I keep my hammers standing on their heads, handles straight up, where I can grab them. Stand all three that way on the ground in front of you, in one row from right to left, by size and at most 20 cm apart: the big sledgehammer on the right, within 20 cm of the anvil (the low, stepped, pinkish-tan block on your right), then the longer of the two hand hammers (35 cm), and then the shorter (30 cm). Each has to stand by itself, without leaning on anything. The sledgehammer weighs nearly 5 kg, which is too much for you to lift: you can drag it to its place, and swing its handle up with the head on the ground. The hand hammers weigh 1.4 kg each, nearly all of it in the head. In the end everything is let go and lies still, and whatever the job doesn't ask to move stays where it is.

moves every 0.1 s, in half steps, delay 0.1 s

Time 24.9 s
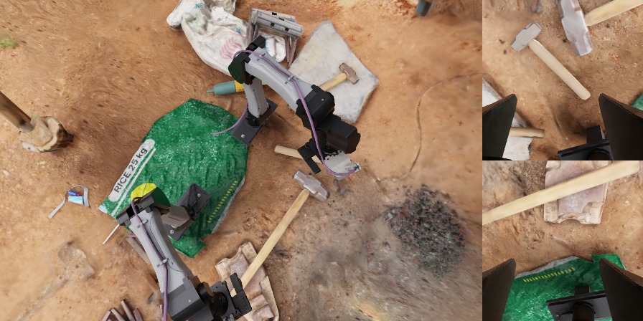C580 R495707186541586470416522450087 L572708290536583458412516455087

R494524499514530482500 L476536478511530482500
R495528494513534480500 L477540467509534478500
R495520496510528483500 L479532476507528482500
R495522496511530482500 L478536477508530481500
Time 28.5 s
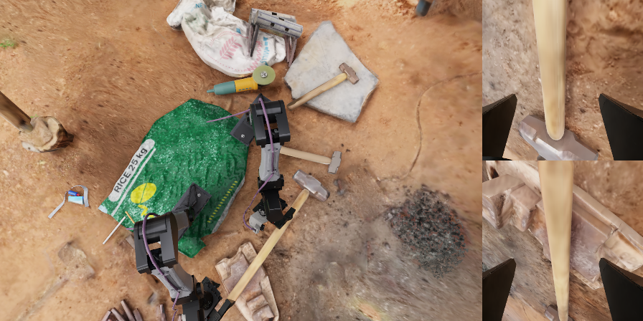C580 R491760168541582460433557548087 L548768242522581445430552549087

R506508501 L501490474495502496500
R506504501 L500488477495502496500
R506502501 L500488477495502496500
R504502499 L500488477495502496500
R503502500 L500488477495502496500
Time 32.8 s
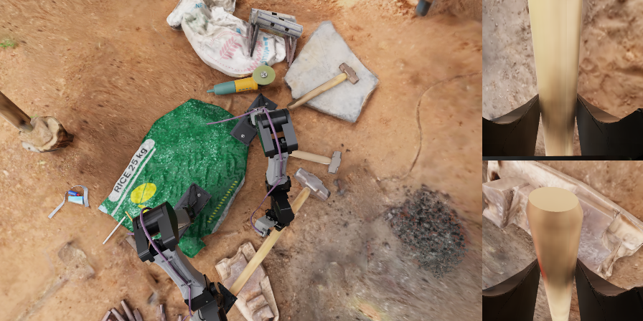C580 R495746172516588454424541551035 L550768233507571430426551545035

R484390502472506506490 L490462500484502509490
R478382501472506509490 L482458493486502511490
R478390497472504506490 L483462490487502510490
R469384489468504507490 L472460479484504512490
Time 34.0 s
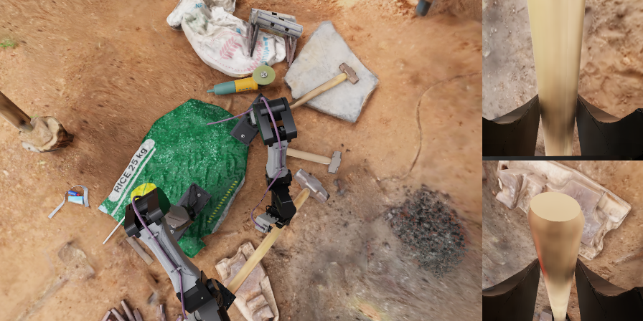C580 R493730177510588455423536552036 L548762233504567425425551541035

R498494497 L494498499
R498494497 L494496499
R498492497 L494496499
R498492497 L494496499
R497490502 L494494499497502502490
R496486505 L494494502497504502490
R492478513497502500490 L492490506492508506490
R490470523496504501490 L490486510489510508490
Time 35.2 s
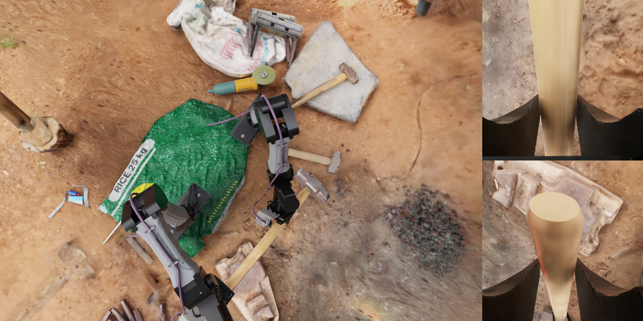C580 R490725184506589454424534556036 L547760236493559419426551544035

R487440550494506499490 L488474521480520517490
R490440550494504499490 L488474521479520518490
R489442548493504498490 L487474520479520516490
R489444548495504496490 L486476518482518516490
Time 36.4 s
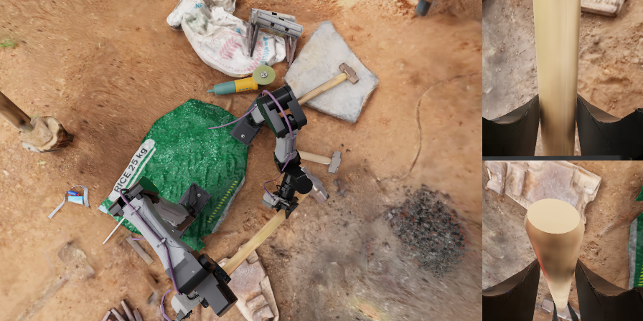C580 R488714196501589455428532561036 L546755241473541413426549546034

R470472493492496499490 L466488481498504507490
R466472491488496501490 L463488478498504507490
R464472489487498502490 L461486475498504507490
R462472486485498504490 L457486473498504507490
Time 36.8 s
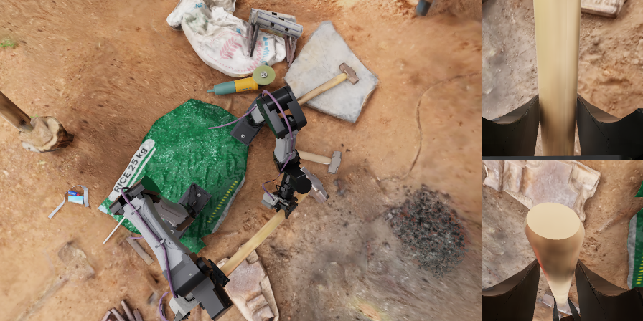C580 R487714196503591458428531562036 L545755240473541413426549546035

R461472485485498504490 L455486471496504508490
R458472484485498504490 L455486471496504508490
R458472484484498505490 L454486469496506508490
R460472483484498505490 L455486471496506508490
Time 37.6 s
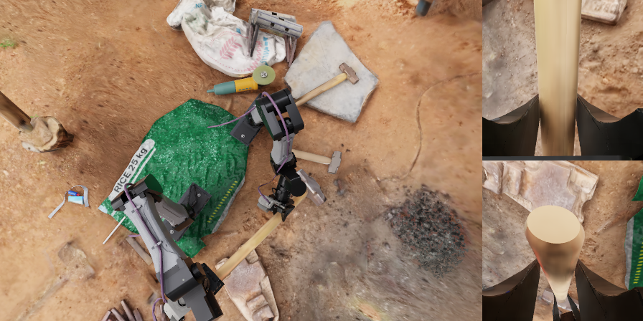C580 R483714194505591460428531562036 L542755237475541413426550545034

R457472480482500509490 L450486467497506510490
R457472480480498507490 L450486467497508510490
R458472477480498507490 L450486467497508510490
R456472478482498509490 L450486467497508510490
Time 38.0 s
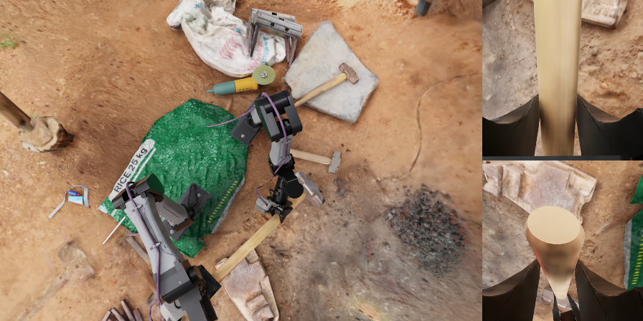C580 R481714192506592460428531562036 L540755236475542413426551545034

R458472477482500509490 L450486467497508510490
R458472477480500510490 L450486467496508511490
R458472477480500510490 L450486467496508511490
R460472477480500510490 L451486469498508511490
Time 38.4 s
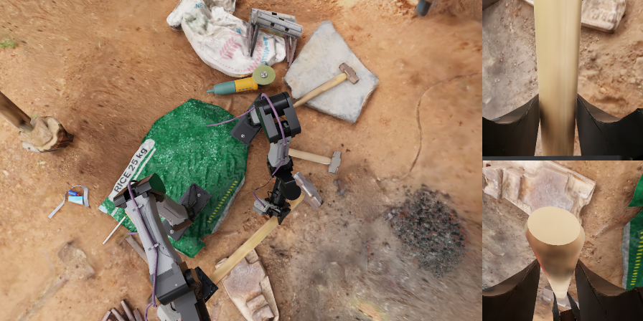C580 R479714191506592460428532562036 L539755235475541412427551545034

R462472479482500509490 L453486471498506511490
R464472482482500509490 L457486473498506511490
R467472483482500509490 L458486474497506512490
R470472483480500510490 L459486476497508512490
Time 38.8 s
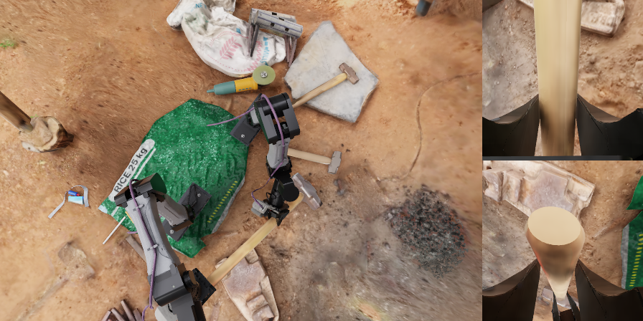C580 R478714190506592460428532562036 L538755234475542413427551545034

R471472485480500510490 L460486477497508512490
R471472485480500510490 L460486477497508512490
R469472486480500510490 L460486477497508512490
R469472486480500510490 L460486477497508512490
R469472486480500510490 L460486477497508512490
R469472486480500510490 L460486477497508512490
R469472486480500510490 L460486477497508512490
R469472486480500510490 L460486477497508512490
R469472486480500510490 L460486477497508512490
R469472486480500510490 L460486477497508512490
R469472486480500510490 L460486477497508512490
R500500500500500500490 L500500500500500500490
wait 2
L493500498
R495498496 L490500497
R494498495 L488500494
R490498493 L486500491
R486498488 L484500489
R482498486 L482500486
R478496484 L478498484
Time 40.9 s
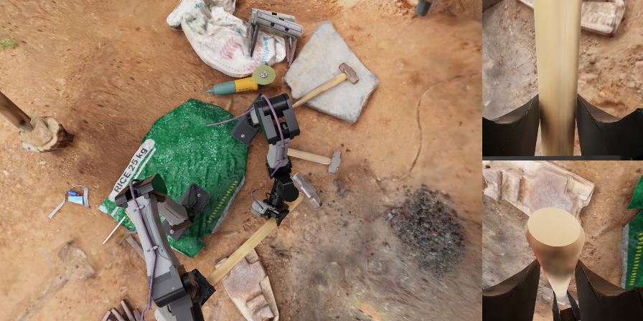C580 R478715190508592463429531563036 L537756233475542413427551545034

R475494484 L474498482
R473492481492500503490 L472496479
R469490479491500504490 L468496477
R466488478489500506490 L464496475
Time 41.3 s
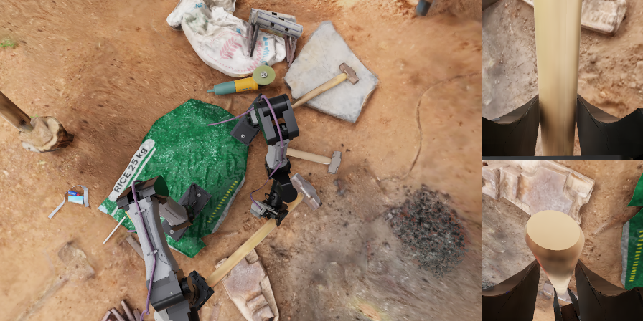C580 R478715189510593465429531563035 L537756233477543413427552545034

R463488478489500506490 L462494473499504506490
R462486476489502508490 L459494473499504506490
R462486476489502508490 L458494471498504507490
R461486475487502510490 L457494473498504507490
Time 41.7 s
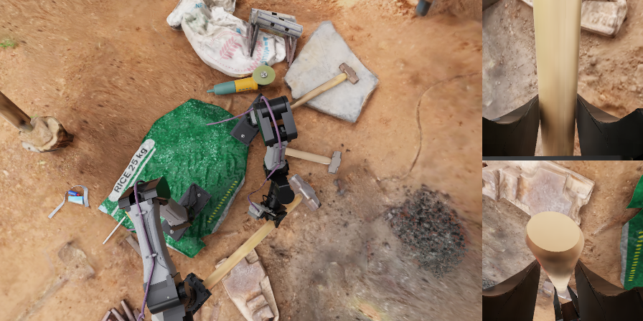C580 R476716188511594466429531563035 L536756232479543413428553544034

R458484474486502508490 L453494471499506508490
R457484473486502508490 L451492469499506508490
R455484471487502510490 L449492469499506508490
R455486471489500508490 L449492469497506510490
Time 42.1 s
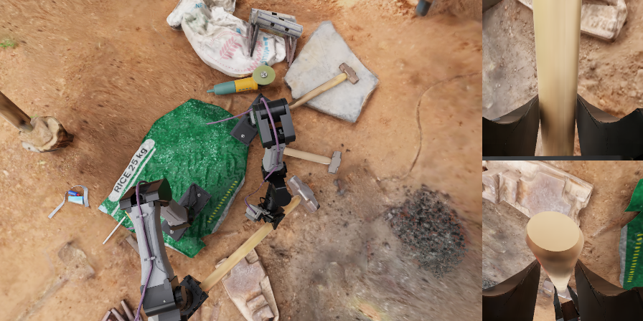C580 R473717186512594467430531564035 L534757230479544413429554544034

R453486468489500508490 L445492467498506511490
R451484465486500508490 L441492465498506511490
R447482463486500508490 L438490461498506511490
R445480461486500508490 L435490461497508512490
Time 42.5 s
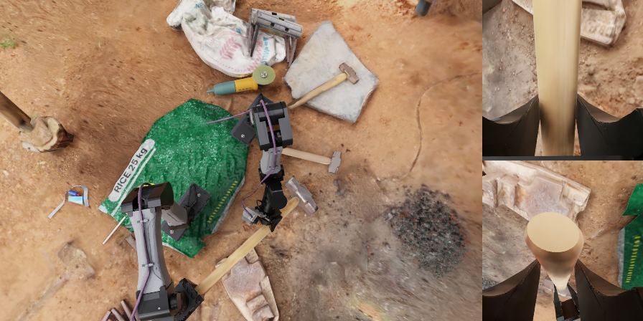C580 R470718183513594469431531565035 L531758227480545413429555545034

R445480461486498508490 L434490459497506512490
R447478460486498508490 L433488461497506512490
R447474457483498508490 L431486459497506512490
R446474455483496508490 L430486460496508515490
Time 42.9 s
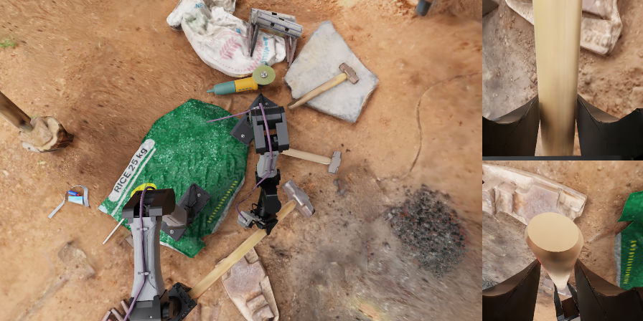C580 R465721180514595471431530566035 L527759224481546413430556545034

R446472455483496508490 L429486459496508515490
R446472455485496506490 L426486458496508515490
R446472455483496508490 L426484458496508515490
R445472454483496508490 L424484459496508515490
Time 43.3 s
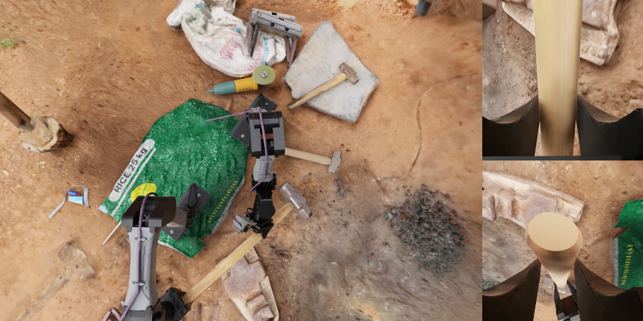C580 R460722177515595473432530567034 L523760220482547414431556545034

R446472455483496508490 L424484459495508516490
R445472454482496506490 L424484459495510516490
R445470454482496506490 L423484461495510516490
R445470454482496506490 L421482459495510516490
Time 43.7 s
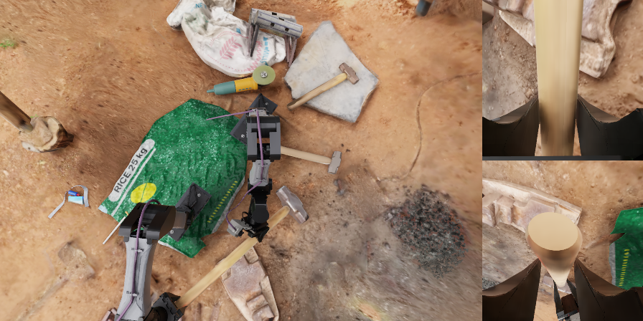C580 R455724173517595475432530567034 L519760217482547414431557546034

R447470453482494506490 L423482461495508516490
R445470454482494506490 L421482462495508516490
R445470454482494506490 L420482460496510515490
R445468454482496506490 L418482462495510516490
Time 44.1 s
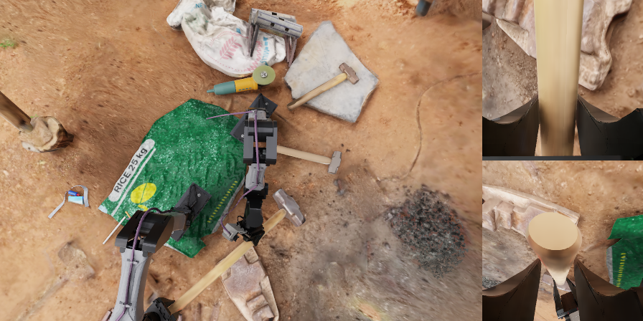C580 R448723167515595472432530567007 L511761212478547414433557548034

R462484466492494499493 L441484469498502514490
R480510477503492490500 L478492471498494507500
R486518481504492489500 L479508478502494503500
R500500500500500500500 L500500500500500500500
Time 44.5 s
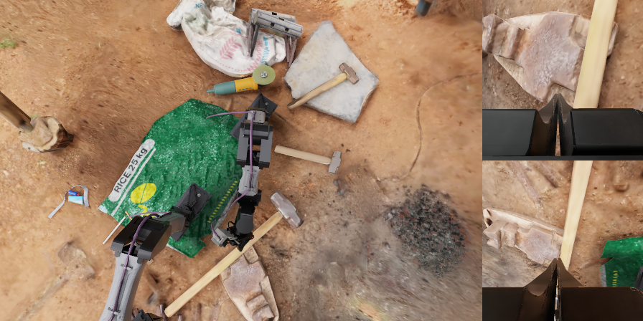C580 R440722161511594469431530566000 L504757206473542413431555548000

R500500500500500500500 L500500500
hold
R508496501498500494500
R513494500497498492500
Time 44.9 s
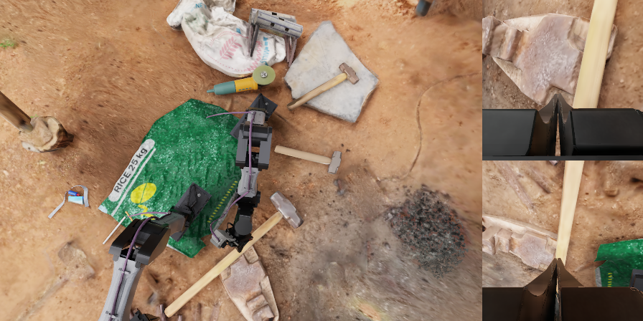C580 R438723162507595470431526567000 L503757206473542414432555548000

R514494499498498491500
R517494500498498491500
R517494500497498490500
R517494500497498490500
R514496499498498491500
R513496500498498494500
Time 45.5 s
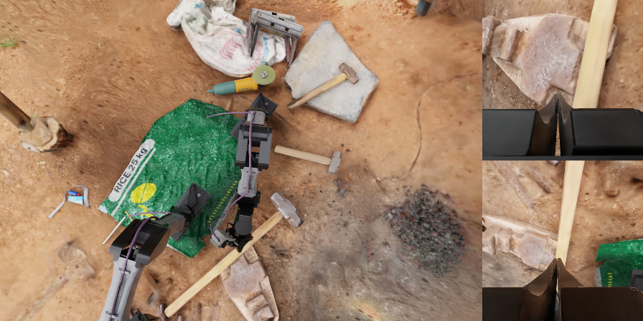C580 R438722161509595470431528567000 L503757206473542414432555548000

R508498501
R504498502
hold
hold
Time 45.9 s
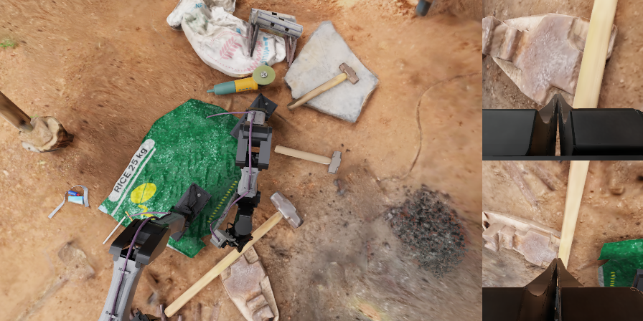C580 R439722161511595469431529566000 L503757206473542414432555548000

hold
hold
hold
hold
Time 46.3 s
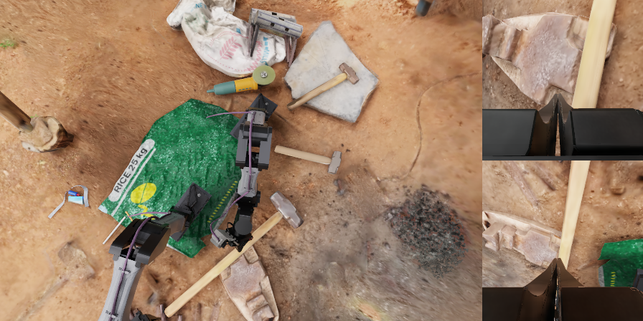C580 R439722161511594469431530566000 L503758207473543414432554549000

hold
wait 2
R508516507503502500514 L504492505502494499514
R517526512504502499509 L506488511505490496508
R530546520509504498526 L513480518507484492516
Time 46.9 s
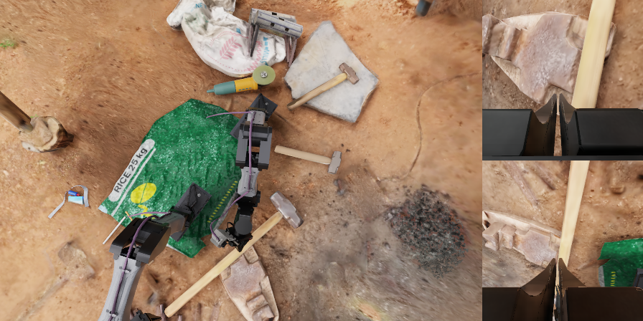C580 R441724163511595470432529567014 L504757208475545414431554549010

R542560523510506500518 L516472521507478490509
R536552521510506500512 L510474517506480491507
R534552525510508500523 L512476516506478491513
R534556522510510503523 L516482518507476490513
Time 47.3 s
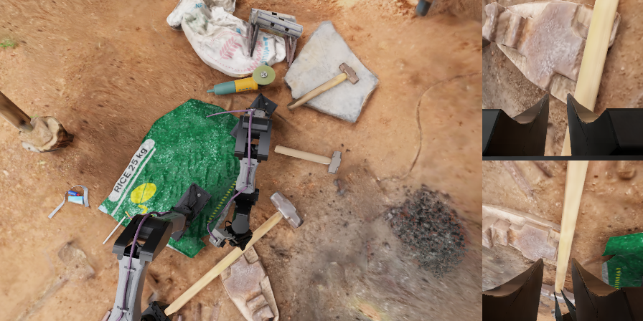C580 R447732166513596474433528568038 L505754211482549415431556546023

R536558525510510503513 L516482518507476492508
R538564527511510502524 L516476518504476492513
R538566527511510502523 L517472520504474492513
R535562523512510503514 L516474518505474494507
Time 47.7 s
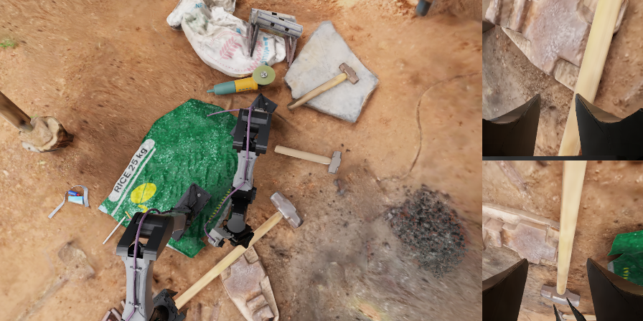C580 R455742171514597478435526571074 L507752214493554416431558543043

R536566521510510503514 L516472518507474492513
R532572516508510504513 L518468517506472491513
R526564518510508503507 L513460508500474493508
R520562513511508504500 L512450499495474494513
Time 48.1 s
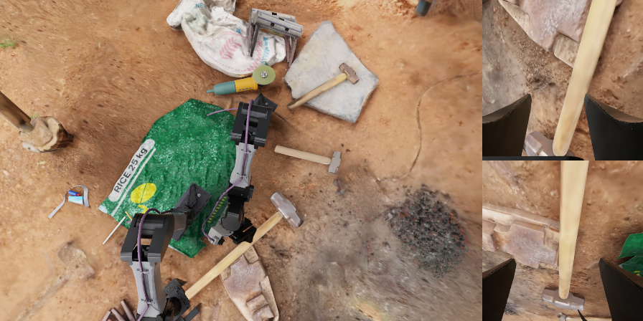C580 R462751174514597480436524573087 L509752220504561421431559542056

R516562505509506506500 L510450497495476494512
R514564509509506506500 L510454497496478495507
R511556512509504506500 L508458494495480496500
R507548510509504506500 L508456497495480496513
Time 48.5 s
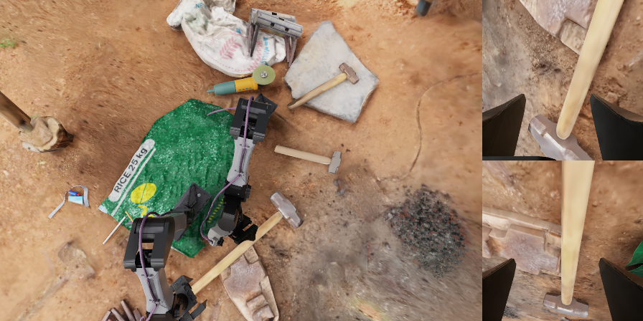C580 R465757174514597480438524574087 L511749222513563424431561538068

R504542505509504506500 L506456498495480496513
R500540507509502506500 L506456498494480495507
R500538507506502505500 L506456495492480496500
R499534508506502505500 L504460492493482498500
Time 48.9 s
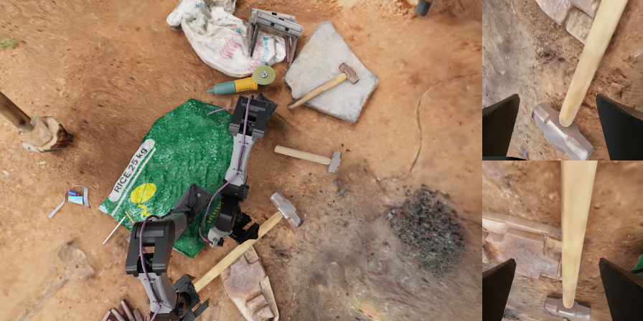C580 R467761173514597480438524575087 L512747225521565427431563536081

R497528510506502505500 L505460494493482498506
R496524508508502507500 L504460495493482498506
R495522506506500505500 L501462494493486498500
R495522506506500505500 L500464490490488500500
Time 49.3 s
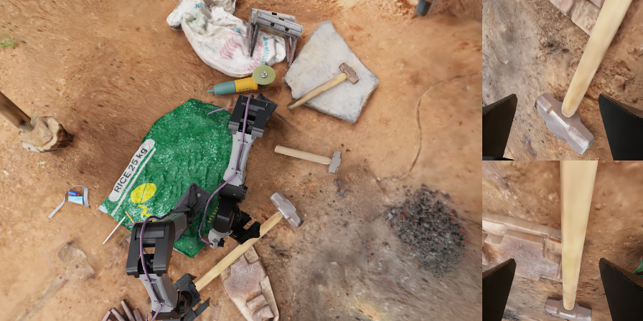C580 R467761174514597480438524575087 L513745226526566429431564534086

R495522506506500505500 L498466487488490501500
R496518505506500505500 L496470485490492500500
R498510504 L496472485491494502500
R498504501 L496472485491494502500
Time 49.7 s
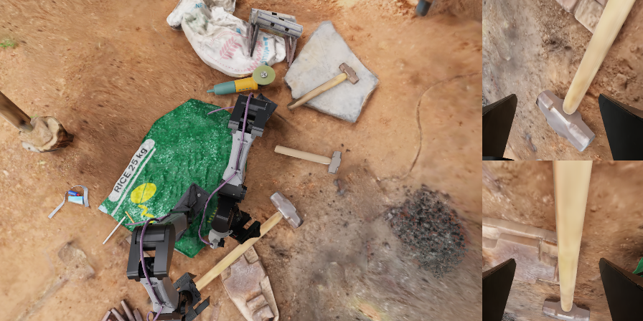C580 R466764175512598484438520576087 L513743225528564428430565531086

L497478490493494500500
L499488496
L499494498
hold
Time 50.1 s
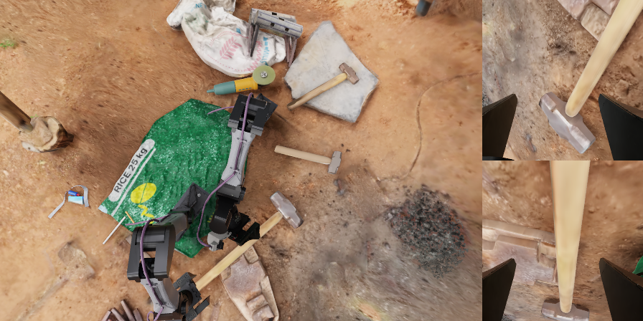C580 R466764175511598484438520576087 L513741224529562428430565528086

hold
hold
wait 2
R495510496
R491522494500500503500
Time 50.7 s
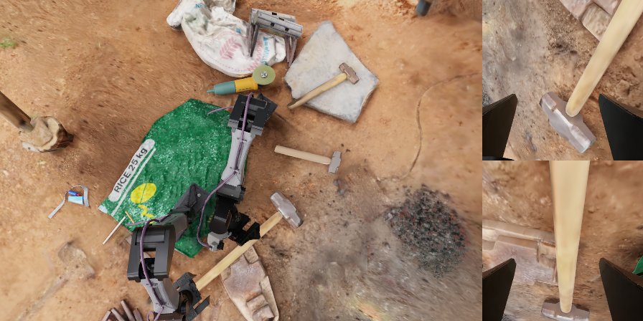C580 R466764175511598484438519576087 L513741224529562427429565528086

R483542490498502504491
R475556494500502507491
R476566501503500508485
R476566501503500508490
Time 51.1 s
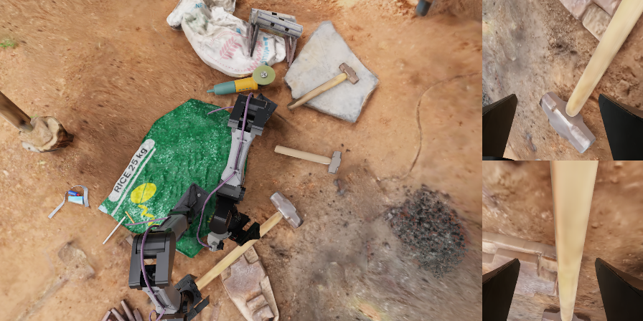C580 R465772172509598483438519576075 L513741224529562427430565528086

R483556500501500504489
R488546501502500503494
R490536503502498503494
R491530502
